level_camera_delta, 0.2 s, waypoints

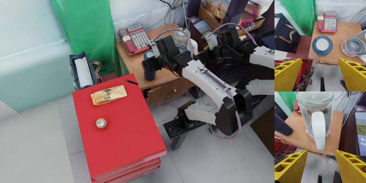R 301 774 678, -51 65 56, 74 0 67, 65. L 53 716 585, -33 71 62, 88 0 47, 90. Camera 916, -3 86 51, 100 4 0

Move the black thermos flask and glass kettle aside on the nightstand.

R500500500500500500501 L503503502499502499501
